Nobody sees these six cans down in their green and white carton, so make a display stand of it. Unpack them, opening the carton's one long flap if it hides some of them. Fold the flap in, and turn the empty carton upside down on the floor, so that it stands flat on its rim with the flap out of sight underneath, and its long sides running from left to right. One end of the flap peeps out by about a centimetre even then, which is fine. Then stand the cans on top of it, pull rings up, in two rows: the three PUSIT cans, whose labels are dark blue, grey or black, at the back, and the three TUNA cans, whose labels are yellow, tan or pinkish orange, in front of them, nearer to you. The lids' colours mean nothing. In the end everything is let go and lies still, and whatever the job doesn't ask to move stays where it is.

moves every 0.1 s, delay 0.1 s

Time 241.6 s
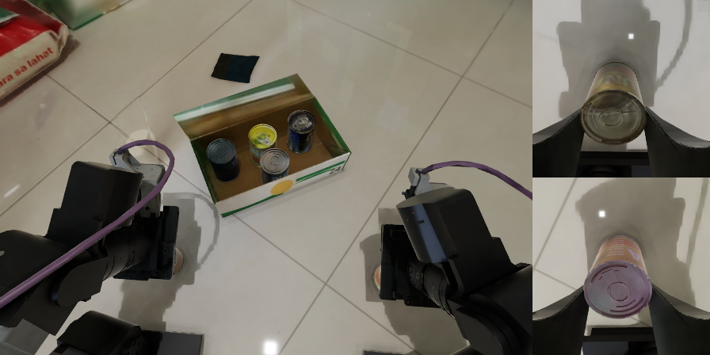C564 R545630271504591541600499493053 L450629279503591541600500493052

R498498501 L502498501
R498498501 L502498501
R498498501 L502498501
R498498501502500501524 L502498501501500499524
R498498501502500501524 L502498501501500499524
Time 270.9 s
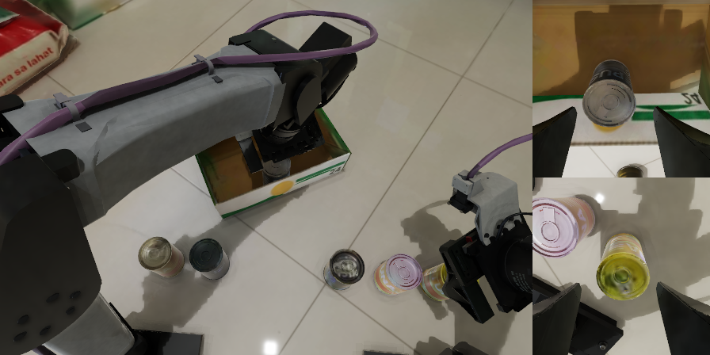C564 R565618270477591535587502550072 L499622320487590541592496538072

R506469510503500498500 L492537489495499507500
R505480507 L494525492497499505500
R503488504 L498513495499499503500
R502492502 L499507497
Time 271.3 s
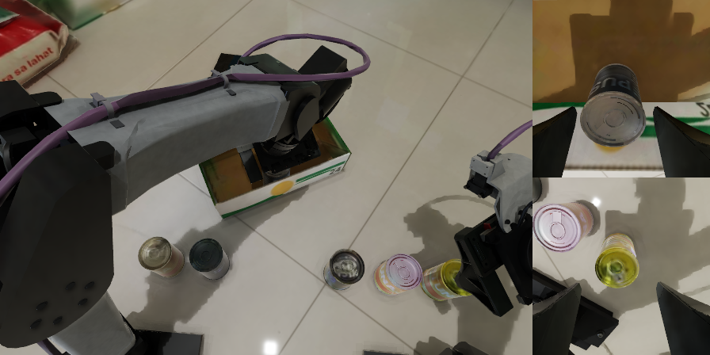C564 R565612271478590537587501550072 L498628319484591539592499539072

R503492502 L499506497
R503492502 L499506497
R503492503 L499506497
R503492503 L499506497
R503492503 L499506497
R503492503 L499506497
R503492503 L498506497
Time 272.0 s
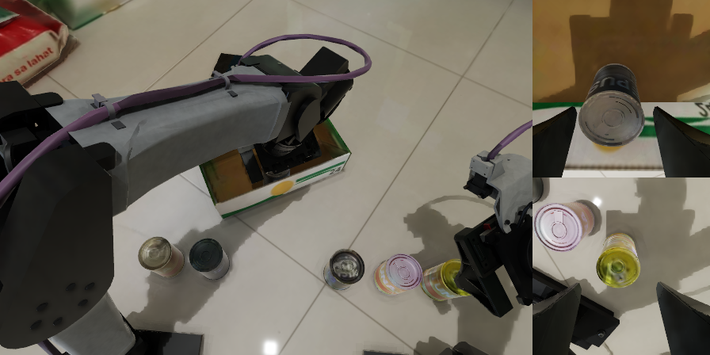C564 R565612271477590537587502550072 L498628319484590539592499539072

R503492503 L498506497
R503493503 L498505498
R503495502 L498504498
R502497500 L497504498
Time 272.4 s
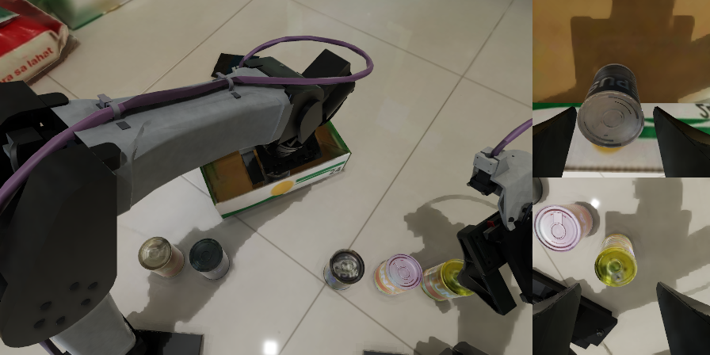C564 R565611272478590538587500550072 L498628319483590539592500539072

R502498500 L498504498
R502498500 L498504498
R502499500 L498504498
R502499500 L498504498
R502499500 L498504498
R502499500 L498503498
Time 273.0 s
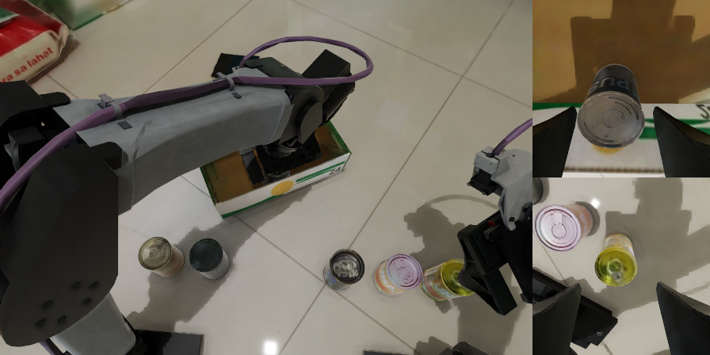C564 R565611272478590538587500550072 L498629319483590539592500539072

R502499500 L498502498
R502499500
R501499500
R501499500
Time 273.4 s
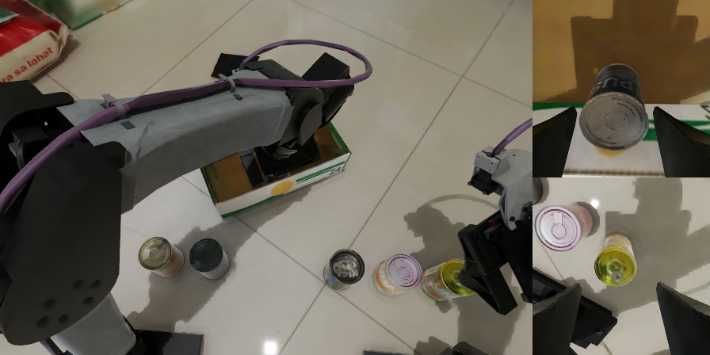C564 R565610272478590538587500550072 L498629318482591539592501539072

hold
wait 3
R493501522501493500460 L500499500500501500468
R485501543504486502460 L500499500500501500468
R479502559505482504460 L500499501500500500482
